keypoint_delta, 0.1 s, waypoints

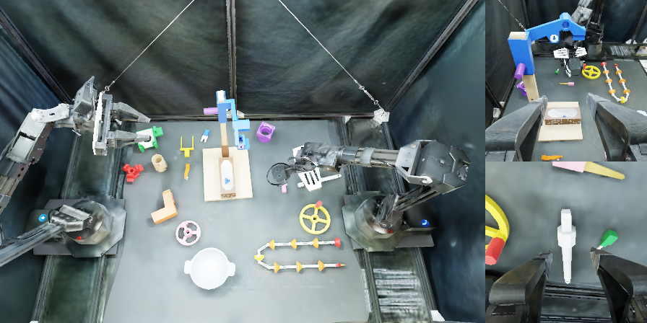R 241 980 400, 18 98 5, -25 0 97, 40. L -230 649 394, 96 27 7, 8 -3 -100, 42. Camera 1043, 1 90 43, 100 -2 0

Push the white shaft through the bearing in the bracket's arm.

R503501499499500495497499504 L500498501500503494500504503
